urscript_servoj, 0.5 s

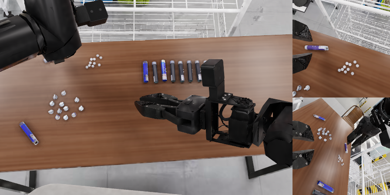R joints -54 -65 95 -117 -92 5 2, 403 -50 149, 39 78 -49, 59 -62 -51, 19. L joints -81 18 -103 -70 31 70 -40, 574 174 97, 17 15 -97, -93 -31 -21, 27. Camera 145 -10 901, 34 -6 -94, -6 -100 5
servoj([-0.9483, -1.1385, 1.6532, -2.0406, -1.5995, 0.0872, 0.0340]) # right
rq_move(206) # right
servoj([-1.4103, 0.3069, -1.8029, -1.2160, 0.5393, 1.2195, -0.7009]) # left
rq_move(184) # left

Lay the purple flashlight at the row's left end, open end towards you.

servoj([-0.9437, -1.1406, 1.6468, -2.0384, -1.6352, 0.1003, 0.0285]) # right
rq_move(207) # right
rq_move(181) # left
